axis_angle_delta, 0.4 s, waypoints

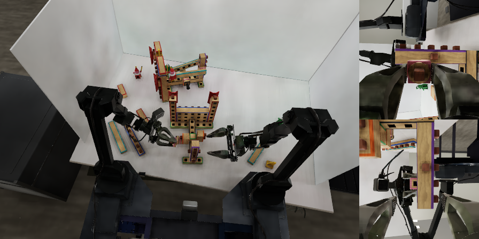R 165 -75 178, -6 97 -24, -100 -6 1, 67. L 164 76 173, -37 -91 -18, -2 20 -98, 31. Camera -197 31 996, 50 3 -87, 7 -100 1

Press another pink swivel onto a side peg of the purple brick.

right position: -1.2 -0.4 -2.0; rotation: -0.17 0.95 -0.28 3.0; gripper: 6.8
left position: -0.9 0.1 -2.0; rotation: -0.55 0.69 -0.47 0.8; gripper: 0.0
